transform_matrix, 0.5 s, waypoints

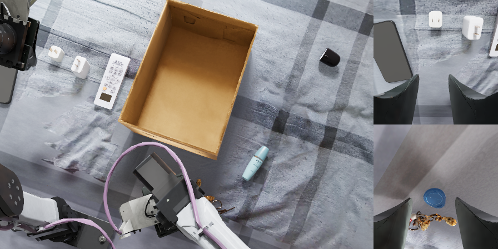R 137 21 24, -12 13 -98, 77 64 -1, 57. L 306 431 156, 38 -1 -93, 0 -100 1, 40. Camera 140 13 965, 17 6 -98, 33 -94 0
right matrix: -0.630 0.767 -0.122 0.137 0.755 0.642 0.135 0.021 0.182 -0.007 -0.983 0.024; gripper: 0.057
left matrix: 0.927 -0.004 0.376 0.306 0.002 -1.000 -0.015 0.431 0.376 0.015 -0.927 0.156; gripper: 0.040

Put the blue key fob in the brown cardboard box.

right matrix: -0.630 0.767 -0.124 0.138 0.754 0.642 0.139 0.022 0.186 -0.006 -0.983 0.025; gripper: 0.058
left matrix: 0.929 0.002 0.369 0.306 0.006 -1.000 -0.008 0.431 0.369 0.009 -0.929 0.155
